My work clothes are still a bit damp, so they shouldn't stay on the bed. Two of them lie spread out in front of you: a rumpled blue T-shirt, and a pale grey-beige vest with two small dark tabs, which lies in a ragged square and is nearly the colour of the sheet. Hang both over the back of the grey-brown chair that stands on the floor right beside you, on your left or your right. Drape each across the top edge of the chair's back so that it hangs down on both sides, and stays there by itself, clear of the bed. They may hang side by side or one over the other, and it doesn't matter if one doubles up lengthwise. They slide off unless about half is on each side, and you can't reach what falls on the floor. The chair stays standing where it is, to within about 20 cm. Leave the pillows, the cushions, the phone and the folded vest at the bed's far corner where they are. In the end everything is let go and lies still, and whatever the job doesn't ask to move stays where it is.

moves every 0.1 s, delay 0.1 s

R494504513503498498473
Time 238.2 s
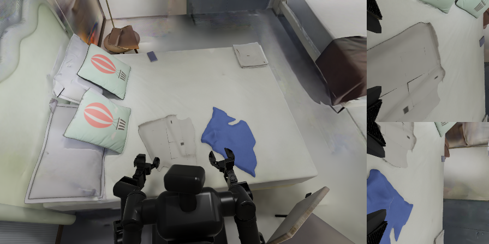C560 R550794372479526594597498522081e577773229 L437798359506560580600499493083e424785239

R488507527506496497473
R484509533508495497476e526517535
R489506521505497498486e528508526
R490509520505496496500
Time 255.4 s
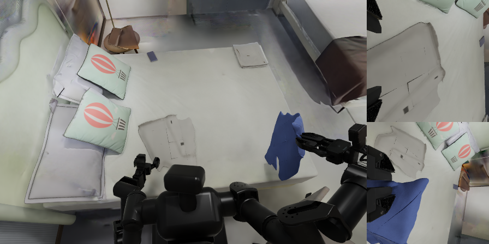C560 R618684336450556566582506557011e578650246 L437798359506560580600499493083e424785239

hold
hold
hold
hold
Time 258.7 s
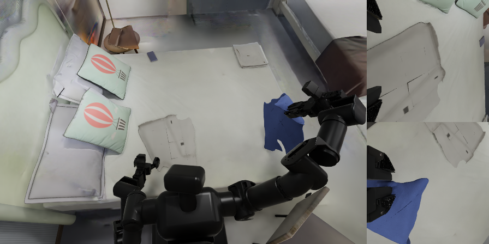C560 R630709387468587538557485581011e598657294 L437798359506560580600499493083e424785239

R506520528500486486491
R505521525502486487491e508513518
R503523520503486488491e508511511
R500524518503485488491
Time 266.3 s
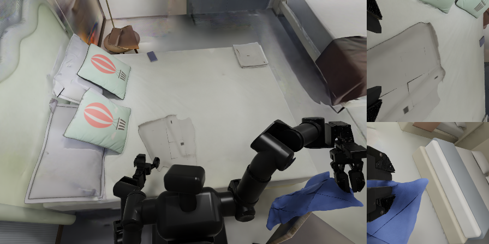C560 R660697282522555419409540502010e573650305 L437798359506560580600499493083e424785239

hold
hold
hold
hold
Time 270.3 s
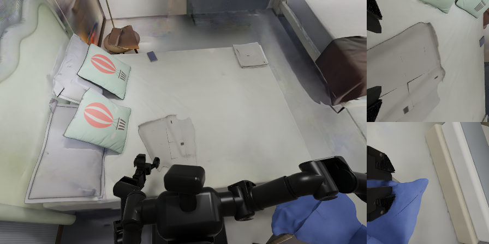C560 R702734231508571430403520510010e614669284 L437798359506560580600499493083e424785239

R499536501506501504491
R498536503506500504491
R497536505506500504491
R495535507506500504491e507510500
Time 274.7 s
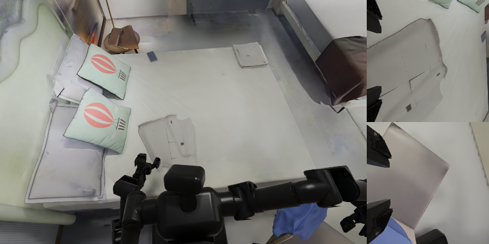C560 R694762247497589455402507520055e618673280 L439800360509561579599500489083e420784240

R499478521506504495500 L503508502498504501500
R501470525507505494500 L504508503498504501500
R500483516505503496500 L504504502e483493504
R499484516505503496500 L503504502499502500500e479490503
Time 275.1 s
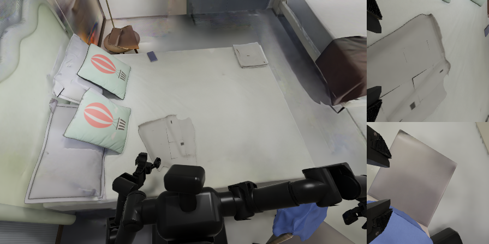C560 R694753255501593463404511527055e613667280 L440803361511562577599501485083e412782242

R497479521507504495500e487486505 L503507502498504501500
R498473525508504494500e484484506 L504508503499504501500
R499483514504502497500 L503504502
R496485517505503497500 L503505501499503501500
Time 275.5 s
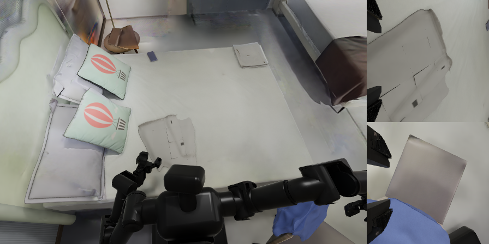C560 R693745262505596472407514533055e608662280 L441805362514563576598501481083e406779243

R494481524508505496500 L504507502498504501500e484492508
R494475529510505495500 L503507504498504501500e482491510
R496487518506502498500 L502505502
R493491519507502499500 L503504502499503500500
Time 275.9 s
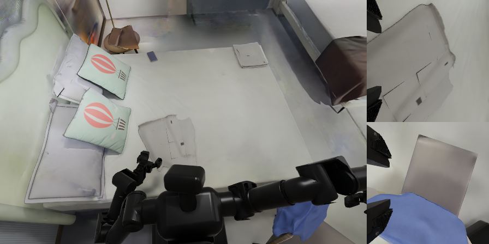C560 R690737271508598482410515540055e604658280 L442808362517565574597502476083e402777246

R489491528510504499500 L505506503499504501500
R488487533511504499500 L503507504499504501500
R493493520506502500500 L503504502
R491498520507502500500 L501504503500502501500
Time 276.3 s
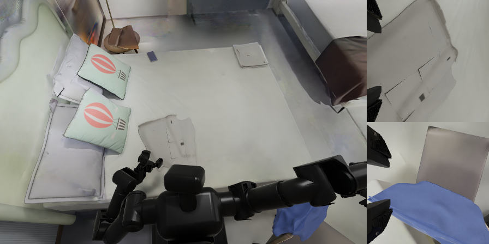C560 R686734281508600494412509546055e600655279 L444810363520567572596502471083e399776248

R486500529510503501500 L503506503499503501500
R483499534512503502500 L504507503498504501500
R482503533512503503500 L504507504499504501500
R481507531511503503500e493495498 L504507504499504501500
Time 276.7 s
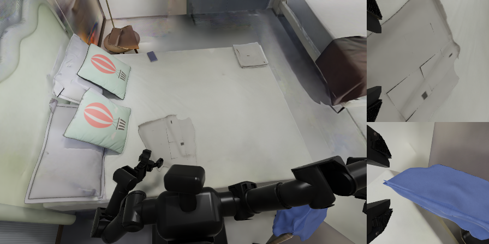C560 R679734293505599510414499552055e598653277 L445812365523568570594502466083e397775251

R481509531511503503500e493496498 L504507503498504501500
R488505517506501502500 L502504502
R487507517506501503500 L502505502500503501500e493495506
R482511524509502504500 L503507503499504501500e492494508
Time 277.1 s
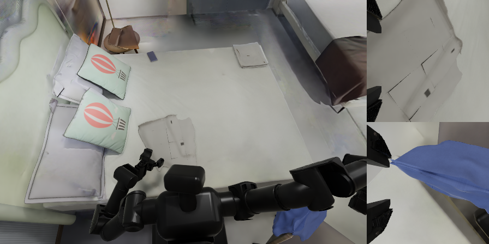C560 R673737302501598522417489554055e596652275 L447815366526569567592502462083e395774254

R478515527510502505500 L503508503498504501500
R486509516506501503500 L502503503
R485510515506501503500 L502504502500502501500
R481513521508502504500 L503506502499504501500
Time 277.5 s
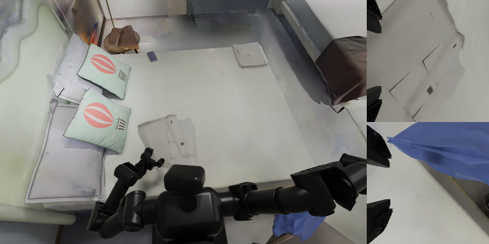C560 R666742310497594533419478555055e595652271 L447817367528570565591503458083e393772257

R476516524509502506500 L504508503498504501500
R485510515506501503500 L501504504
R484511514505502503500 L502504502499503501500
R479514519507503505500 L503506502499504501500
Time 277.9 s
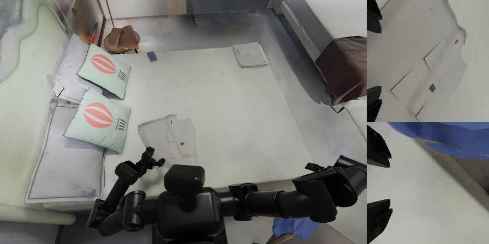C560 R658747318493590542423468555055e595652268 L449819367531572562589502454083e392772259

R474519520508503506500 L503507504499504501500
R483513512505502504500 L502505503
R482514510505502504500 L502504503500502501500
R479517515507504505500 L503506503499503501500
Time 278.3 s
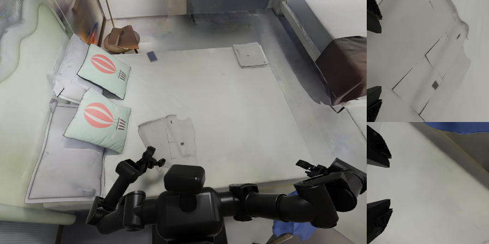C560 R650752324489585551427458554055e595653264 L450822368532573560587503450083e391771262

R473521516508505507500 L504507503499504501500
R483514509505503505500 L502504503
R482515509504503505500 L502504502499503501500
R479519514505505506500 L503505503498504501500
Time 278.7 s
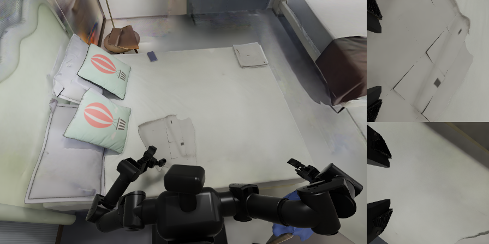C560 R642759329487580559434449555055e597654260 L452824369535574557584502446083e390770265

R472524515506505508500 L502506504499504501500
R482515509504503505500 L502504503
R482514509503504506500 L502505503499502501500
R479517514504506507500 L503506503499503501500
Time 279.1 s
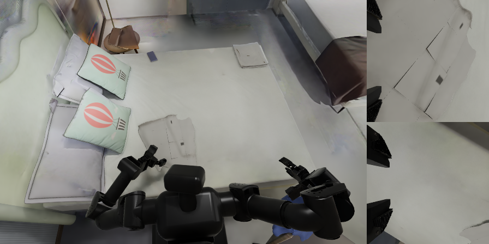C560 R634766334484575565443440556055e600657258 L452826370536576554582502442083e390769268

R472523516504506509500 L503507503499504501500
R482514510502504506500 L502505502
R482513510502504507500 L502504503499502501500
R480517516503506509500 L504506503499504501500
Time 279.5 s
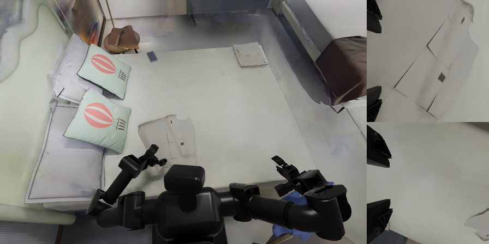C560 R626772339482570569454432557055e604660258 L454829371538577552579502439083e389769271

R473521517502506511500 L504507504499504501500
R474520518502506511500 L503507504499504501500
R474520519502506512500 L504507505499505501500
R477517516501505511500 L503507504499504501500
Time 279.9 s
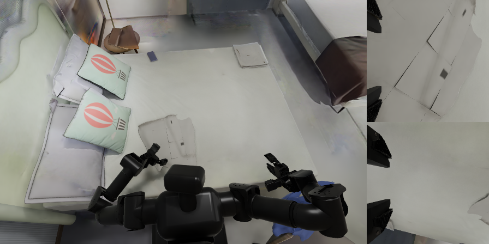C560 R616780346478565573472424559055e610666260 L456832372540578547575501434083e390769275

R477516517500505511500 L503507504498504501500
R476517520500506512500 L504508504498504501500
R477514518501504511500 L504506505499504501500
R478513518500504511500 L505506504499504501500
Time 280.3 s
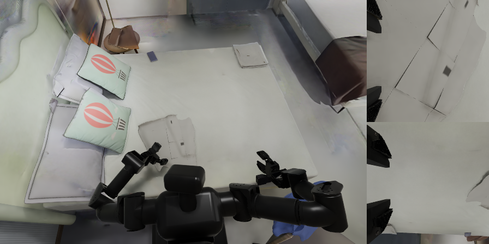C560 R607787353473561574489421561055e618673263 L457835373542580543571500430083e390768279

R477513520499505512500 L505507504499504501500
R477512519499504511500 L505506504499504501500
R480509516500503508500 L504505503499503501500
R484506513500502506500 L503503503
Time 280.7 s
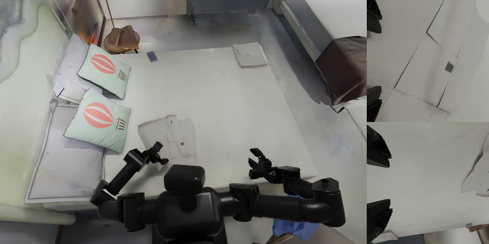C560 R598792360470558575505422562055e623681267 L458837375543581539567500426083e391768282

R486505510499501506500 L503503502500502500500
R489504508499501505500 L502503502
R492503507500501503500e503505508 L501502502500502500500
R494502506500501502500e502503507 L502501501
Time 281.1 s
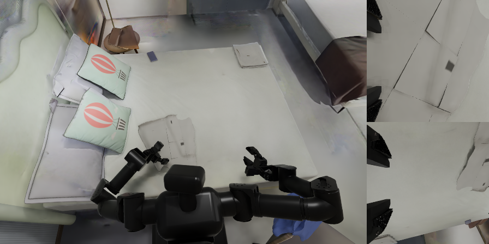C560 R594794363467557575512423563055e625685269 L459839375544581538565500424083e391768284

R493503504499501502500 L501501502
R493503504499501502500 L501501501500501501500
R493502504500500503500 L501501501
R494502504 L501501501
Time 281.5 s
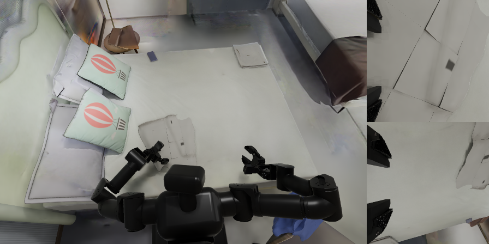C560 R591795364466557575515425564055e626686271 L459839376544582537565500424083e391768285

R497502503500501502500
R499501502
hold
hold
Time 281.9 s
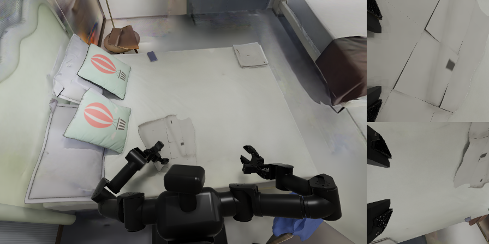C560 R590795365466556575517425564055e626687271 L459839376544582537565500424083e392768285

hold
L501503500
L501506500
L500507500
L500505499
L500505498
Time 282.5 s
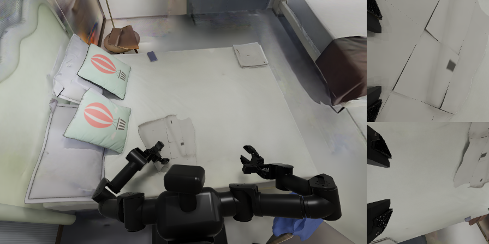C560 R590795365466556575517425564055e626687271 L459841376544582537565501424083e392768285

L500506499
L500508499
L500508498
L500508498
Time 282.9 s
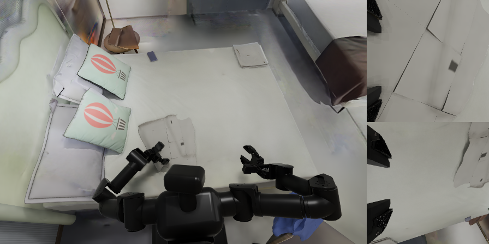C560 R590795365466556575517425564055e626687271 L459843376544582538564501424083e393769285

L500508498
L500508498
L500508498
L500509498
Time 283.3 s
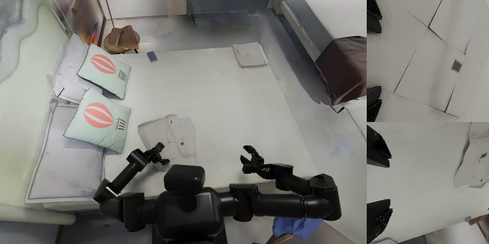C560 R590795365466556575517425564055e626687271 L459845377544581538564501423083e393769285

L500500500
L500500500500500500500
hold
L499502499
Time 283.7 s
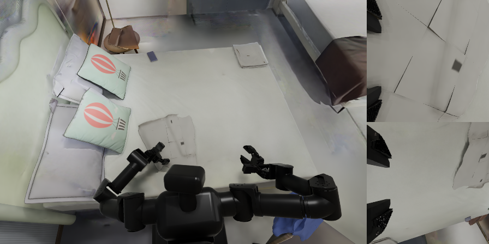C560 R590795365466556575517425564055e626687271 L460845377544581538564501423083e393769285

L499502498
L500502498499500501500
L501502499497500501500
L504503499
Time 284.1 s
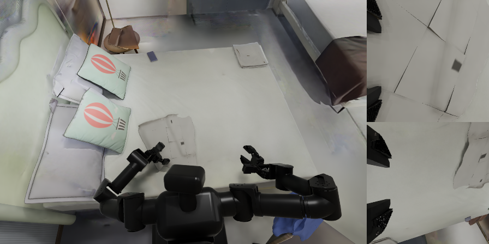C560 R590795365466556575517425564055e626687271 L460845377544582537564500423083e394770286

L507503499499499500500
L513502499
L517502498500499499500
L526502498500499499500
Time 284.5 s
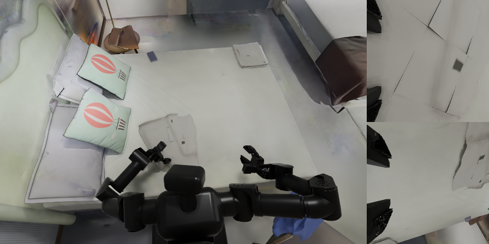C560 R590795365466556575517425564055e626687271 L464845379543582539566501425083e397772287

L531503497499498499500
L537502497499498498500
L539502497500498498500
L540503497500498498500
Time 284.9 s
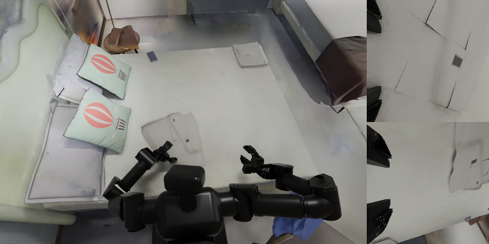C560 R590795365466556575517425564055e626687271 L476845380543580541569501427083e405777290

L539504497499498498500
L539504497499497499500
L538504497500497499500
L540503496
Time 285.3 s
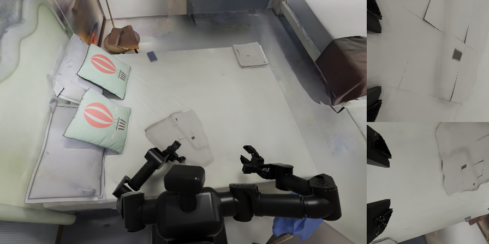C560 R590795365466556575517425564055e626687271 L492846382542579545572501430083e417782292

L538504497499498499500
L539503497499498499500
L539503496500498499500
L538504497500498499500
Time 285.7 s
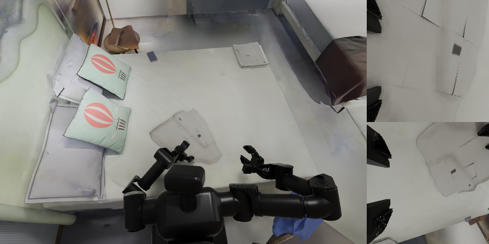C560 R590795365466556575517425564055e626687271 L508846383541578548575501434083e431785294

L538504497499498499500
L538504497499498499500
L539504496500498499500
L535504496500498499500e521497507
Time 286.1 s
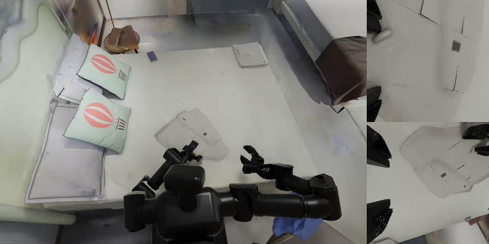C560 R590795365466556575517425564055e626687271 L521846385540577550577501437083e441786296

L523504495e509496509
L518504497499500500500
L518504498499499500500
L518503496
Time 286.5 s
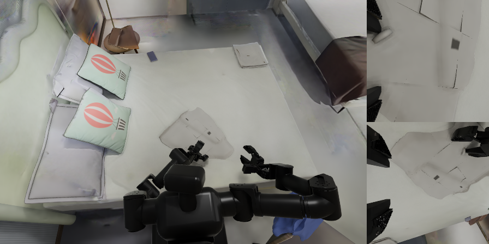C560 R590795365466556575517425564055e626687271 L530846385540576552579500438083e446784299

L514503496499499500500e503496508
L511504496
L509504496
L508504497
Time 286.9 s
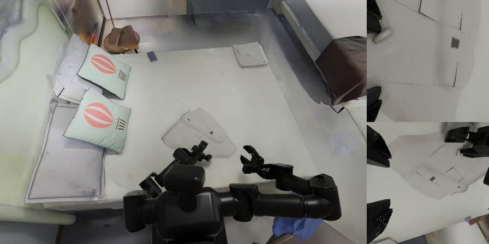C560 R590795365466556575517425564055e626687271 L535846386539576552580500440083e449783302

L508504497
L507504496500500500500
L506503496
L505504495
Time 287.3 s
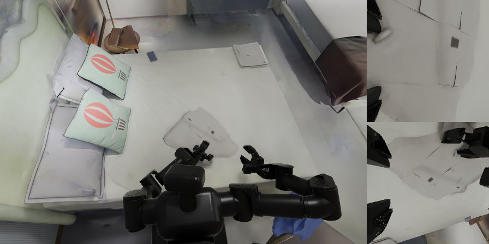C560 R590795365466556575517425564055e626687271 L538846386539575553580501440083e449781304

L503504495
L501504496
L501504496
L501504496
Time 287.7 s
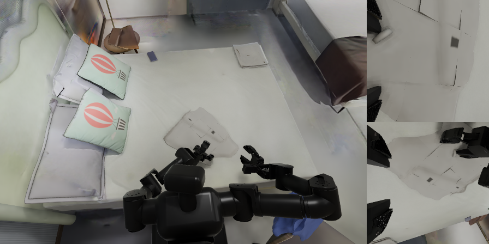C560 R590795365466556575517425564055e626687271 L538846386539575553580501440083e449781305

L500500500500500500500
hold
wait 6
R489504505499501502500 L486495499500501499500
R479509510498502505500 L473489499500501498500
